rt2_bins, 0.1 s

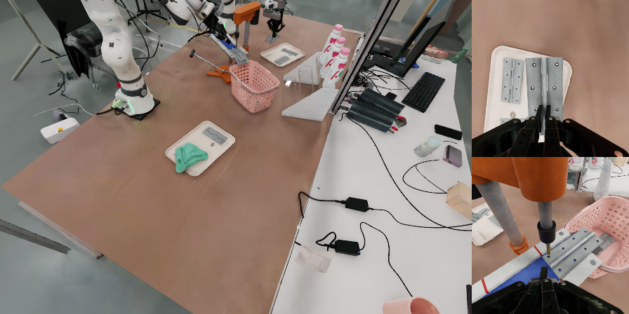R 287 -25 237, 66 22 -71, 32 -95 0, 0. L 436 393 144, 4 2 -100, -99 16 -3, 7. Camera 845 -1154 858, -22 54 -81, 90 44 5

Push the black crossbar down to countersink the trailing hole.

0 122 126 128 126 131 130 255 122 122 135 130 126 135 255
